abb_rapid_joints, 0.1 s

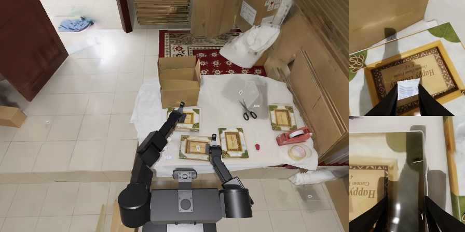R joints -12 21 25 -98 -18 -32 72, 435 -226 39, 49 -5 -87, -10 -100 0, 50. L joints 57 3 -52 36 41 5 -43, 677 -22 102, 58 -28 -76, -43 -90 1, 27. Camera -151 50 1344, 55 -1 -83, -2 -100 0
T_ROB_R: MoveAbsJ [-11.5,20.7,25.3,-98.2,-17.6,-32.0,72.0], vmax, fine, tool0;
T_ROB_R: g_MoveTo 49.5;
T_ROB_L: MoveAbsJ [57.5,3.0,-52.1,36.0,41.4,4.9,-43.1], vmax, fine, tool0;
T_ROB_L: g_MoveTo 27.0;

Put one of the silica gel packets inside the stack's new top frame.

T_ROB_R: MoveAbsJ [-11.0,21.0,27.5,-96.8,-18.7,-33.4,70.7], vmax, fine, tool0;
T_ROB_R: g_MoveTo 6.9;
T_ROB_L: MoveAbsJ [57.6,3.6,-52.1,35.3,41.4,5.2,-43.3], vmax, fine, tool0;
T_ROB_L: g_MoveTo 21.3;
